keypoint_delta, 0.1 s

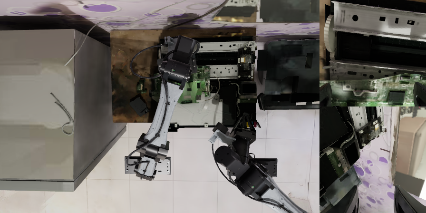R 231 897 -148, 20 55 81, 12 -83 54, 37. L -3 963 45, -2 99 14, 99 0 15, 86. Camera 1118, -7 99 -12, 100 7 0

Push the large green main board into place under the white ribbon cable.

R500500500500505497501497502 L496511500496499500505499499
